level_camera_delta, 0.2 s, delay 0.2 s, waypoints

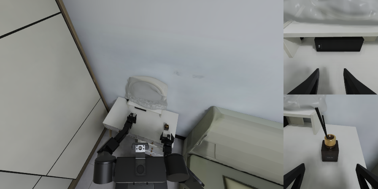R 246 1133 412, 17 25 95, 99 -1 -17, 84. L -87 1143 635, 33 26 91, 94 0 -35, 40. Camera 1206, 0 78 63, 100 1 0

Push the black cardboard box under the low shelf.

done
